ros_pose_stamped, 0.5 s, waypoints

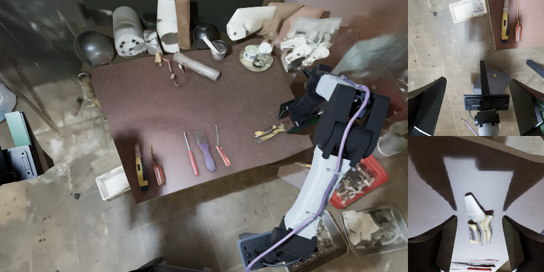R 374 -428 22, 2 0 -100, -99 -14 -2, 62. L 274 257 406, 48 -3 -88, -3 -100 1, 87. Camera 93 -34 800, 37 -9 -93, -25 -97 0
right_pose: {position: {x: 0.3740, y: -0.4278, z: 0.0220}, orientation: {x: -0.756, y: 0.654, z: -0.008, w: 0.004}}
right_gripper: {position: 0.0619}
left_pose: {position: {x: 0.2742, y: 0.2570, z: 0.4062}, orientation: {x: 0.968, y: -0.015, z: 0.249, w: 0.009}}
left_gripper: {position: 0.0866}

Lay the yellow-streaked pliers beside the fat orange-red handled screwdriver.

right_pose: {position: {x: 0.3697, y: -0.4246, z: 0.0109}, orientation: {x: -0.760, y: 0.650, z: -0.002, w: 0.009}}
right_gripper: {position: 0.0628}
left_pose: {position: {x: 0.2740, y: 0.2568, z: 0.4059}, orientation: {x: 0.968, y: -0.015, z: 0.249, w: 0.009}}
left_gripper: {position: 0.0869}
